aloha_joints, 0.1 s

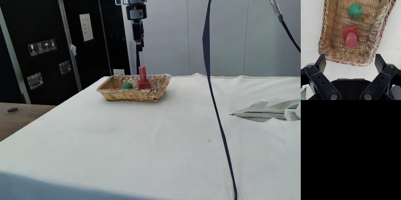R joints -15 18 -4 -111 1 129 -35, 584 -191 200, 0 0 -100, 26 -97 0, 88. Camera 268 663 352, 30 -87 -38, -95 -29 -9
[-0.256, 0.307, -0.063, -1.929, 0.023, 2.243, -0.608, 1.00]

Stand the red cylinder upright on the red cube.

[-0.254, 0.316, -0.065, -1.924, 0.024, 2.245, -0.608, 1.00]
